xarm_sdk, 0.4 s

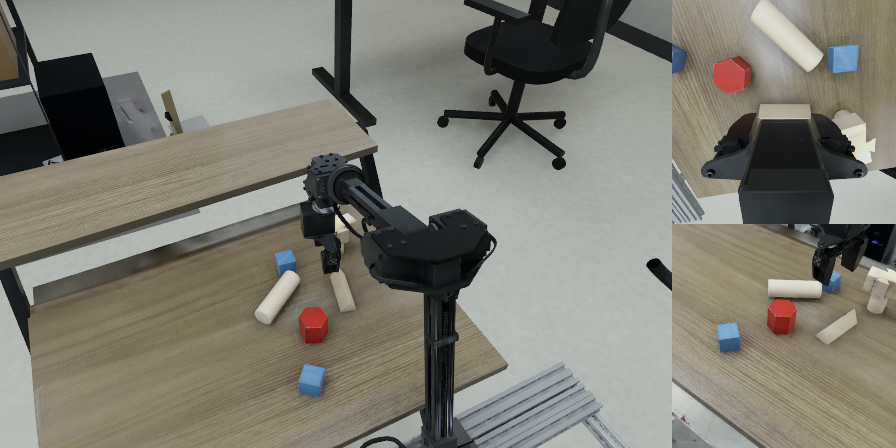R 351 -27 106, 0 1 -100, 98 -20 0, 56. Camera -143 193 668, 66 -32 -68, -42 -91 1
arm.set_servo_cartesian([351.5, -26.8, 105.8, -179.9, -0.3, 78.6])
arm.set_gripper_position(844)

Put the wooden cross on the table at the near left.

arm.set_servo_cartesian([405.4, -68.1, 111.5, -180.0, -0.3, 86.7])
arm.set_gripper_position(849)
